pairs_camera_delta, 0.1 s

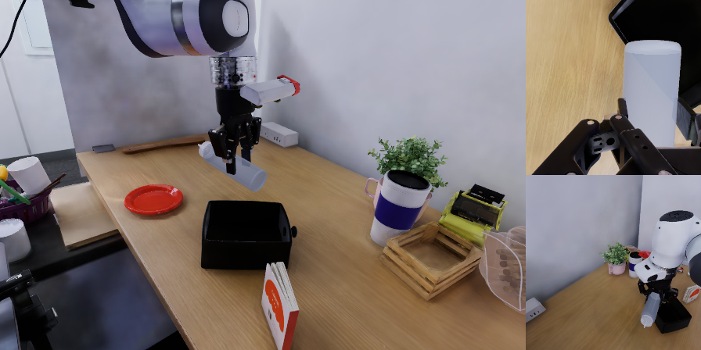R -51 -21 596, 2 91 42, -57 35 -74, 48. Camera 399, 9 -89 -45

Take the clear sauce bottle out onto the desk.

position x=+8 y=-11 z=+34 rotation rx=-3.0 ry=-2.2 rz=-3.7 grip=-39
